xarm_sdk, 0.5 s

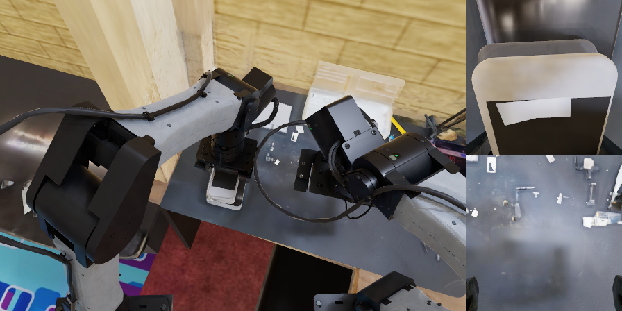R 215 -169 127, 35 -10 -93, -25 -97 2, 98. L 272 23 36, -6 4 -100, -25 -97 -2, 60. Camera 0 15 703, 42 -1 -91, -2 -100 0
right.set_servo_cartesian([215.3, -168.7, 127.5, 179.0, -21.1, -14.0])
right.set_gripper_position(850)
left.set_servo_cartesian([272.2, 23.3, 36.4, -178.6, 4.1, -14.1])
left.set_gripper_position(519)

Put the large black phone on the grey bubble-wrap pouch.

right.set_servo_cartesian([215.2, -168.8, 127.5, 179.0, -21.1, -14.0])
left.set_servo_cartesian([284.2, 14.8, 58.7, -180.1, 0.1, -14.2])
left.set_gripper_position(170)
